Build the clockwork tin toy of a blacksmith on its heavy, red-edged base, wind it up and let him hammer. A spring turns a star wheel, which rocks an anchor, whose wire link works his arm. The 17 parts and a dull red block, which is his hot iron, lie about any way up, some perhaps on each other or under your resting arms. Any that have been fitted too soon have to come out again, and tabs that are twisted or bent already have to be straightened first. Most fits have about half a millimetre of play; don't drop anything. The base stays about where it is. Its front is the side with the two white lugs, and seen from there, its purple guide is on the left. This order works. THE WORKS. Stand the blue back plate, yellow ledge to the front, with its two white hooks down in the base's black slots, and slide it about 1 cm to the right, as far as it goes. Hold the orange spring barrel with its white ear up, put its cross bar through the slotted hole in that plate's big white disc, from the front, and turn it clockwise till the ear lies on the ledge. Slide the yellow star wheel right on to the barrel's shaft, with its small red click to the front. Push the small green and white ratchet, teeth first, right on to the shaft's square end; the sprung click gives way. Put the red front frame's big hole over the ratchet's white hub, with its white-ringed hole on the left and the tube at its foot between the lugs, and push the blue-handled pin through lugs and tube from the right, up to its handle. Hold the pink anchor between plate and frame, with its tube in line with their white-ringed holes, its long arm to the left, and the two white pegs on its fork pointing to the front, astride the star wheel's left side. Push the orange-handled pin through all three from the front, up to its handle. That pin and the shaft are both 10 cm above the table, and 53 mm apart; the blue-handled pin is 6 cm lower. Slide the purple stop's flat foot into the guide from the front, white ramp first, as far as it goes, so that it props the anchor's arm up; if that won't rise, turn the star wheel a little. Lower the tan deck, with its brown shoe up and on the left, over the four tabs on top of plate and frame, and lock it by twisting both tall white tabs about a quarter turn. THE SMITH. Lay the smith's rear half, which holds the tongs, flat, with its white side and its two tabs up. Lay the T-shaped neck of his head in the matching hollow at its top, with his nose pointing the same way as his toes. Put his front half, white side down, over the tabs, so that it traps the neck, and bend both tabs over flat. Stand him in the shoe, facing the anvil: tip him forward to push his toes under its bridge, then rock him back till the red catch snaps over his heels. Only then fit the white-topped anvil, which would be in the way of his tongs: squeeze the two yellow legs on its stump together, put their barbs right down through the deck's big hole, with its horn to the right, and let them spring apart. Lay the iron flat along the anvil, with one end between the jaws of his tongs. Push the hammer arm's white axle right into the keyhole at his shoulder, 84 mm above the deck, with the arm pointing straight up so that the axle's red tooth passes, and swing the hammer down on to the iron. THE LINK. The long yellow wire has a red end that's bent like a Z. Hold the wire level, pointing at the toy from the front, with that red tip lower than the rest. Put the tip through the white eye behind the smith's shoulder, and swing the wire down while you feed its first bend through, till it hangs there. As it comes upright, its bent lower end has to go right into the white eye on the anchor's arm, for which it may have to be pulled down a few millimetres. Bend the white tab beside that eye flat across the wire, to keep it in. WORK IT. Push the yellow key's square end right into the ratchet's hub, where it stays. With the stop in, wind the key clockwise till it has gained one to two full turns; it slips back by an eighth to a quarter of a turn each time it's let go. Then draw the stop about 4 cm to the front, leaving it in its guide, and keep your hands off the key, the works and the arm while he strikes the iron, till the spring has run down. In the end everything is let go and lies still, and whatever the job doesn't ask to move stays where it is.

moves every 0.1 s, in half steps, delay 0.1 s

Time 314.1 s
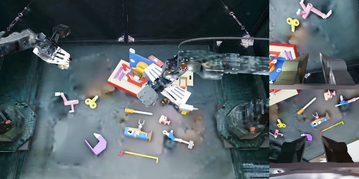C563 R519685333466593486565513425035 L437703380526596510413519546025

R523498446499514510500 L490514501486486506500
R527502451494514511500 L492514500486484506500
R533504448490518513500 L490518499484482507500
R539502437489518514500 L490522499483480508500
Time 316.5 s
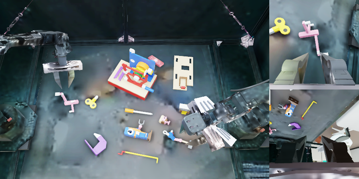C563 R540685301440577478537502407035 L430730371495584445407476472025

L490504490484482515500
L489504491483482514500
L490504490481482515500
L490500493487486513500
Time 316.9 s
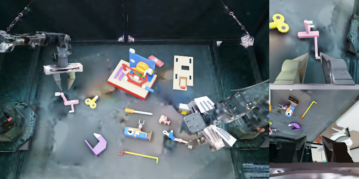C563 R540685301440577478537502407035 L429732369492577436414463466025

L493496496493492507500
L493492499497494503500
L494490497
L493490499
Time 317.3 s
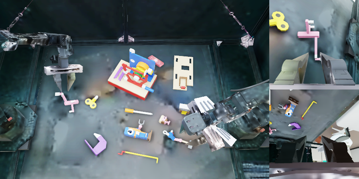C563 R540685301440577478537502407035 L429733368492574433416458464025

L493490499
L496492499
L497492497
L497494497
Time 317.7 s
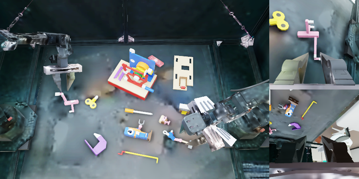C563 R540685301440577478537502407035 L428733368493573432417458463025

L497498497
hold
hold
hold
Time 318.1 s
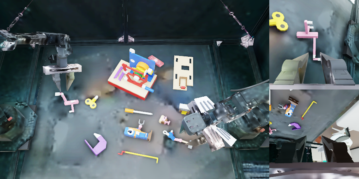C563 R540685301440577478537502407035 L428732368493573432417458463025

hold
L499510490
L499520482
L499524479
L499522479
L502518482
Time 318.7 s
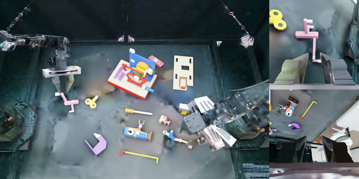C563 R540685301440577478537502407035 L427735366494574433418458461025

L503516483
L502516482
L500518480
L500518480
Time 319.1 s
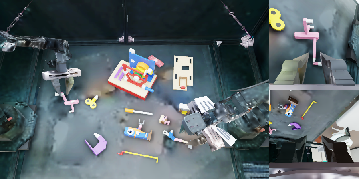C563 R540685301440577478537502407035 L427736365494574433418458461025

L499518482496506501500
L500514486497506500500
L500510489
L501508490
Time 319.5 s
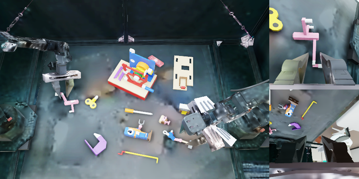C563 R540685301440577478536502407035 L427738363494574433418458461025

L501506490
L501506493
L500504494
L501504496
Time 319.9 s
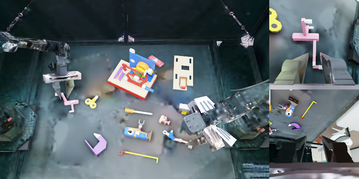C563 R540685301440577478536502407035 L427739362493574433417458462025

hold
hold
hold
hold
L500500500500498500475
